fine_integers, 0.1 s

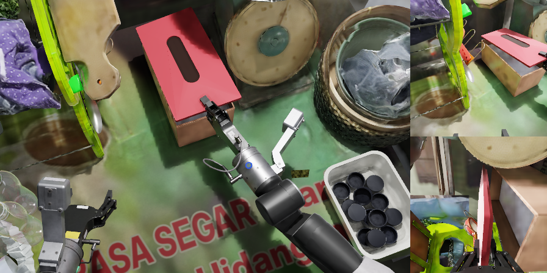R 551 -78 166, 97 23 -9, -9 -3 -100, 15. L 440 199 185, 74 -35 -58, -43 -90 0, 69. Camera 118 86 1101, 36 -14 -92, -35 -94 0
55107,-7824,16594,-13895,10901,-10031,1502,43996,19944,18451,25597,-5738,13218,6892

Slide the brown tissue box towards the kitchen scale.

55415,-7638,16506,-13924,10900,-10005,0,43995,19958,18432,25597,-5718,13234,6992
